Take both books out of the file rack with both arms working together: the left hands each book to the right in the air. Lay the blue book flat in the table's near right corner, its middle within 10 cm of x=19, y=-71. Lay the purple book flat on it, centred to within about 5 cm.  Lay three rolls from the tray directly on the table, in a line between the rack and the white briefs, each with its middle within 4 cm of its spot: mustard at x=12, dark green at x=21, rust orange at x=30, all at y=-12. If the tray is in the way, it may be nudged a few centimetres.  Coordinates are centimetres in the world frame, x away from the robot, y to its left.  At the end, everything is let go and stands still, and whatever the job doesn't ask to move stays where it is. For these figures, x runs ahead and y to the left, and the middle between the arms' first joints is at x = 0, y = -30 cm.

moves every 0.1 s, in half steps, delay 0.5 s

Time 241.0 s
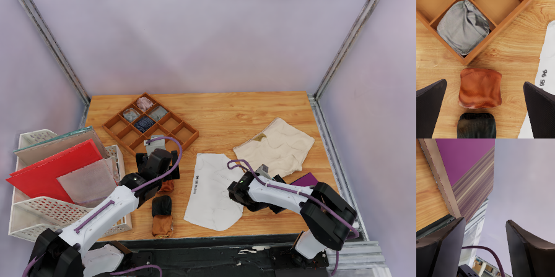C559 R581717315578550536545414524050 L461712346496566575600499507086

L494504494496504504500
L496502498
L496500500
hold
hold
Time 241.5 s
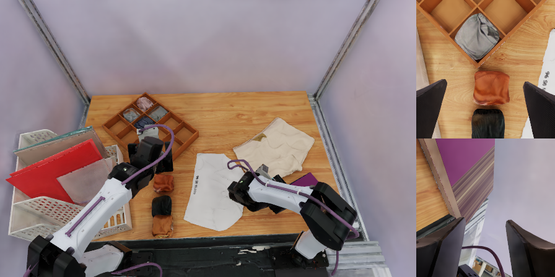C559 R581717315578550536545414524050 L456705347495569573600502505086

hold
hold
hold
hold
hold
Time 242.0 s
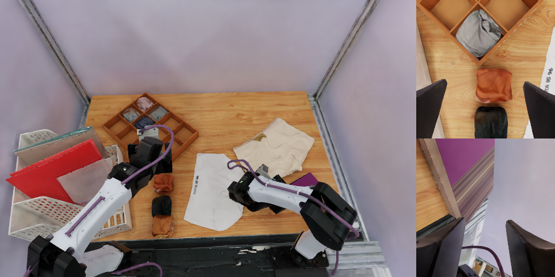C559 R581717315578550536545414524050 L456705347495569572600503504086

hold
hold
hold
hold
hold
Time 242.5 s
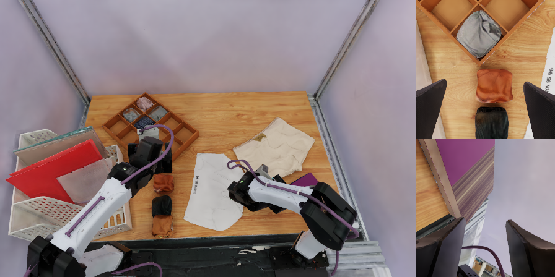C559 R581717315578550536545414524050 L456705347495569572600503504086

hold
hold
hold
hold
hold
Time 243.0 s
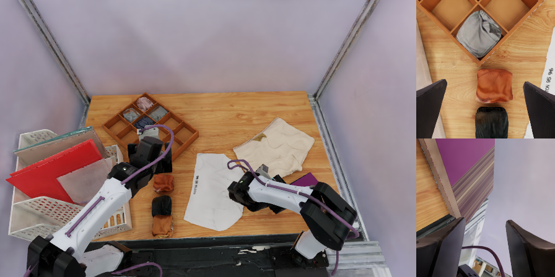C559 R581717315578550536545414524050 L456705347495569572600503504086

done
